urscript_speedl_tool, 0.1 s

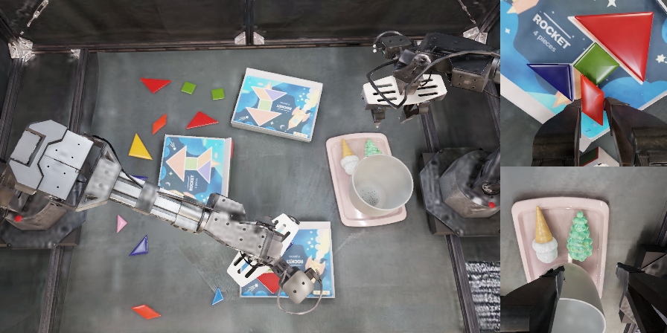R 294 774 414, 2 100 -2, 99 -2 12, 45. L 29 874 158, 7 99 10, -70 12 -70, 20. Camera 918, 0 93 37, 100 0 0

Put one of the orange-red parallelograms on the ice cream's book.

speedl(in_tool([0.000, 0.000, 0.000, 0.00, 0.00, 0.00]), a=5) # right
rq_move(68) # right
speedl(in_tool([-0.002, -0.004, 0.000, 0.00, 0.00, 0.00]), a=5) # left
rq_move(224) # left
